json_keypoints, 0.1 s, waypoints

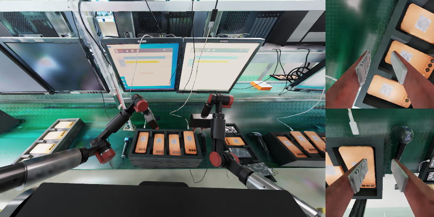R 491 -240 218, 1 0 -100, -1 -100 0, 39. L 525 59 224, 11 -30 -95, -92 -39 2, 33. Base. Head 0 41. Camera 108 -3 789, 73 2 -68, 3 -100 -1
{"right": {"points": [489.7, -240.2, 338.1, 491.2, -211.0, 218.1, 490.4, -269.7, 218.2]}, "left": {"points": [512.6, 94.7, 337.5, 500.8, 48.1, 224.3, 549.8, 69.1, 223.2]}, "base": [0.0, 0.0, 0.000], "head": [0.000, 0.719]}

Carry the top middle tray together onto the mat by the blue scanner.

{"right": {"points": [488.2, -240.1, 339.0, 491.5, -211.2, 219.0, 490.6, -269.3, 219.0]}, "left": {"points": [520.1, 81.0, 337.7, 502.0, 36.6, 224.8, 551.2, 47.6, 223.9]}, "base": [-0.4, -0.3, 0.000], "head": [0.000, 0.716]}
